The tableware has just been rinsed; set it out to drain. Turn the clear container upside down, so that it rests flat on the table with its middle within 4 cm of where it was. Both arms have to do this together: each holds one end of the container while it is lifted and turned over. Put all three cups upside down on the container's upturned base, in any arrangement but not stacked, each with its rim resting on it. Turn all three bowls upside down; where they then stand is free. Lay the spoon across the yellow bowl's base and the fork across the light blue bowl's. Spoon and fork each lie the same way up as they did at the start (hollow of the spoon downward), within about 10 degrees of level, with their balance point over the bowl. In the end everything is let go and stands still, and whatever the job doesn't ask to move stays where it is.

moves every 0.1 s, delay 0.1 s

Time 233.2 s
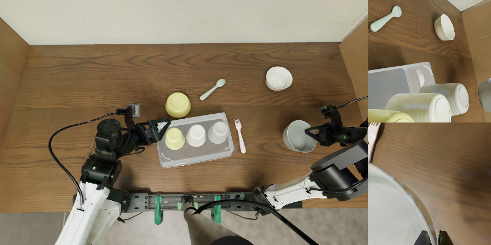C571 R611690306450581531585538538006 L483661301572534560556420479083

R471477503502501500495 L503504482505497503500
R467478503501501501495 L505506480504497503500
R460476504501500501495 L506504475505497503500
R471478504 L503507486502496502500
R472479503501501501495 L500512496500494502500
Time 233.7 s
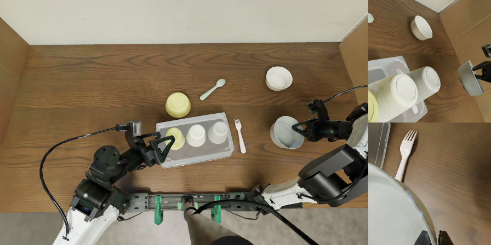C571 R597684308447580530583540539006 L487652288575523562554424463083

R468480503501501502495 L500517500497493503500
R460478503500500503495 L503516496498495502500
R471479502 L501518500497495502500
R471479502 L499520505507498512500
R467480502501502502495 L499521508517502522500
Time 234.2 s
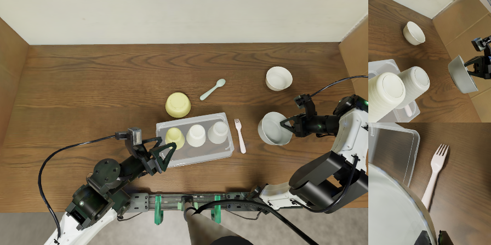C571 R585680309443578527580545539006 L487650286573520565555426461083

R459478504501501502495 L500521506527506531500
R472481504502501501495 L501521505521506527500
R472482503502502502495 L502521505524507529500
R469482504501502502495 L502520504527508532500
R461479505502501502495 L502520505532509536500
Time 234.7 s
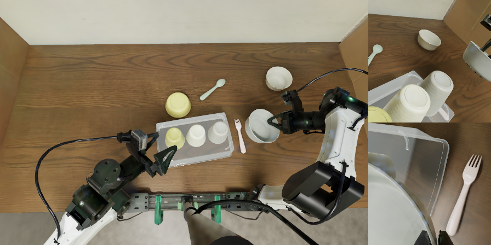C571 R571675310440577523578549539006 L487651286572520566568462437083

R472481504503502501495 L502520505524507529500
R472481503502502502495 L502520505525508530500
R469482504 L502520504527509532500
R461480505502501502495 L502520504531510536500
R472482502502502502495 L503520504524508529500
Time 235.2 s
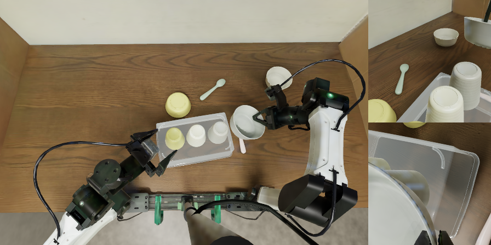C571 R556671312438576521576551541006 L487651286572520566565513425083

R472483502501502502495 L503519504525508530500
R468483504 L503519504527509532500
R460481504502501501495 L503519504531510535500
R473482501 L502519504524507528500
R474485501501503499495 L502519504524508529500
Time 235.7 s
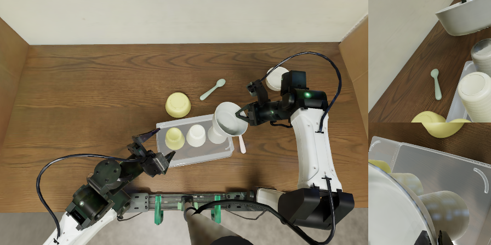C571 R541667312435574517573554542006 L487651286572520566545559433083

R470485504503502497495 L502519504526508531500
R463484504504500496495 L503519504530510535500
R475484504504502497495 L503519504524508529500
R478484506505503496495 L503519504524508529500
R478484508506503495495 L503519504523507528500
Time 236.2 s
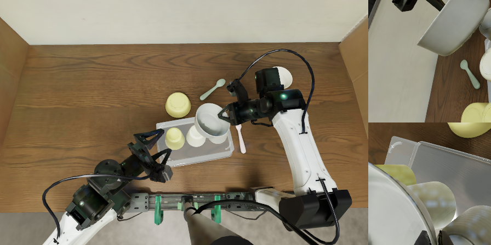C571 R527668312436576512572555542006 L486651286572520566516589456083

R476484508507501495495 L503519503522507527500
R481485509506502495495 L503520504519506524500
R486487511506503496495 L502520504515505521500
R491488512506503496495 L502520504511504518500
R493488512507503497495 L503520504506502513500
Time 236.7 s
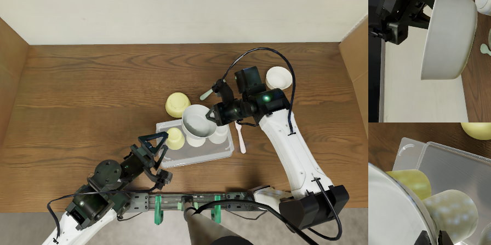C571 R517667310439579509574552543006 L487651286572520566489598482083

R494487512508502497495 L503520504502501509500
R494487511508502497495 L502520504499500506500
R494487511508501497495 L503520504497500505500
R493486512508501498495 L503520503496499504500
R494486512508501498495 L503520503496499503500
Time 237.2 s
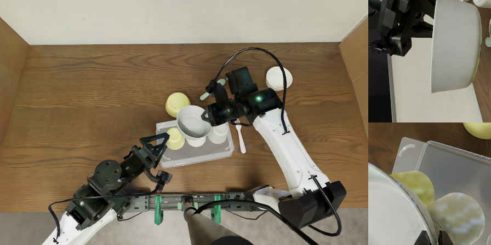C571 R514668310442581509575549544006 L487651286572521566484598487083

R497485512508502499495 L502517504496499503500
R499485512508502499495 L501511503497499502500
R500484512508502499495 L501505502
R500484512508501500495 L500503501
R501485511508501500495 L501502501
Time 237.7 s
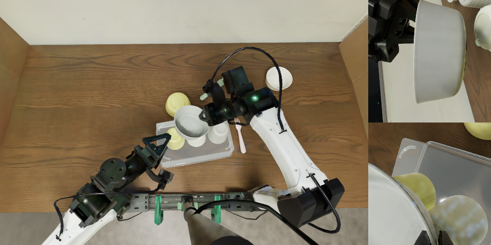C571 R513668311443581509576549544006 L487655287571525566482597484083

R501485511508501500495
R501487509507501500495
R502491506505501500495
R502495502503500500495
R502496501
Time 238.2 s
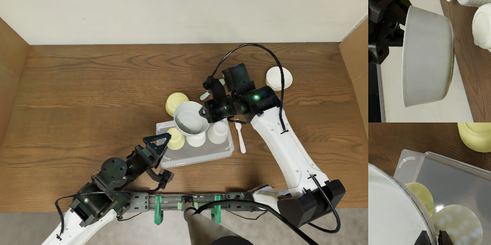C571 R513666313443581514576546545006 L487656287571525566481597483083

R501496500
R501496500
R501496500
R500497500
hold
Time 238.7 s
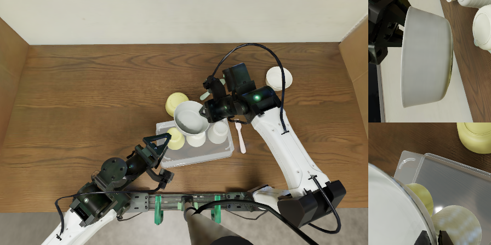C571 R513665313443581515576546546006 L487656287571525566482597483083

hold
hold
hold
L504501506503501500500
L509503511506502500500
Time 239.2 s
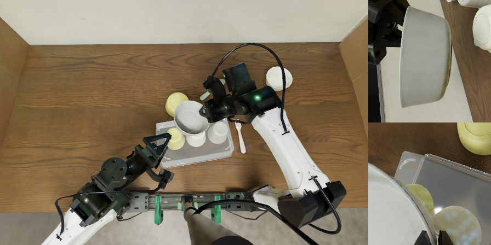C571 R513665313443581515576546547006 L488655288571523567483597485083

L516508519508503501500
L521512525510503502500
L523514525507503504500
L523516522502502505500
L518510517501502504500
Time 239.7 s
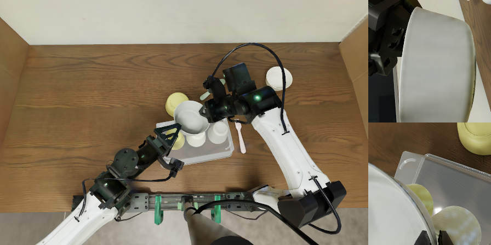C571 R513665313443581515576546547006 L497658298573516567484599494083

L514505513501501503500
L508498507503501501500
L504493503503501500500
L502489500504501500460
L501491499503501500460
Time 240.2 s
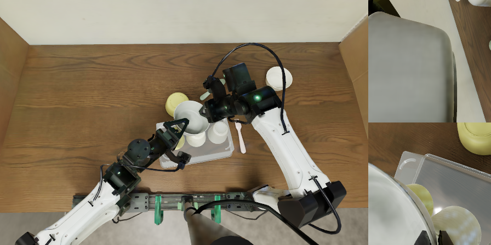C571 R513665313443581515576545547006 L501661302573518566482598493063

L500494500502501501460
L499500500500500502460
L500500500500500501460
L500500500500500501460
L499500500500500501460
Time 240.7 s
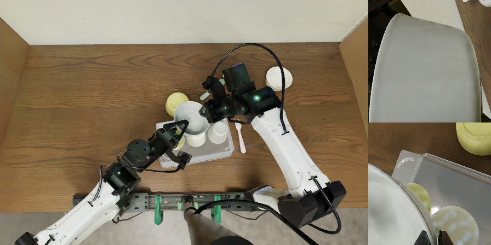C571 R513665313444581515576544548006 L501660302573516566483598495048

hold
hold
hold
R500499499499501501531
R500499499499501501531
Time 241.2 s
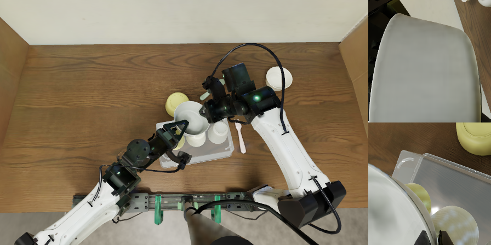C571 R513665313442580515576546547016 L501661301573518566481598494047

R500500499500500500519 L501496501
R502502501502500497500 L501494501
R503503502502499496500 L501495501
R504503502502499496500 L501495501
R507496501502500497500 L501497500
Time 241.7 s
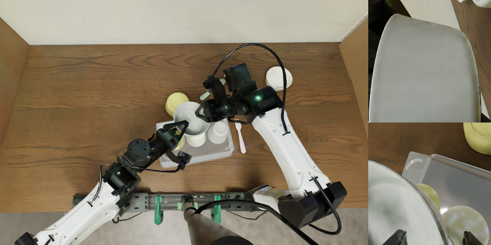C571 R512663313440579514575548545035 L501660301573518566481598494047

R510490499502499497500
R515477497502499498500
R519468497503499498500
R518466498504499499500
R522469501504499500500 L495500497499500500490
